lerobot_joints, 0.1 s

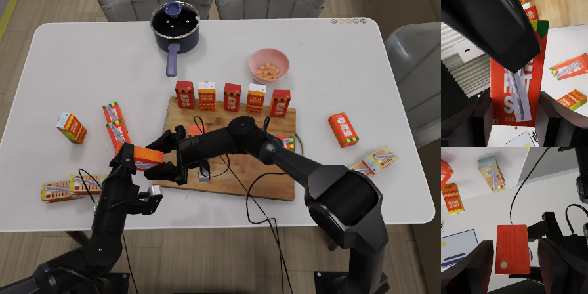R joints 39 116 -81 89 57 79, 269 157 201, -16 95 -28, -97 -9 24, 49. L joints -54 56 -21 93 53 -1, 273 212 225, 96 2 -27, -25 44 -86, 42. Camera -9 -1 863, 43 0 -90, -1 -100 0
{"right_j1.pos": 38.7, "right_j2.pos": 115.9, "right_j3.pos": -81.4, "right_j4.pos": 89.4, "right_j5.pos": 57.2, "right_j6.pos": 78.7, "right_grip.pos": 61, "left_j1.pos": -54.0, "left_j2.pos": 56.5, "left_j3.pos": -21.2, "left_j4.pos": 93.5, "left_j5.pos": 52.7, "left_j6.pos": -1.1, "left_grip.pos": 53}

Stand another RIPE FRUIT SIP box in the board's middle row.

{"right_j1.pos": 38.7, "right_j2.pos": 116.2, "right_j3.pos": -82.2, "right_j4.pos": 89.4, "right_j5.pos": 57.2, "right_j6.pos": 78.8, "right_grip.pos": 46, "left_j1.pos": -54.0, "left_j2.pos": 56.5, "left_j3.pos": -21.2, "left_j4.pos": 93.5, "left_j5.pos": 52.7, "left_j6.pos": -1.1, "left_grip.pos": 44}
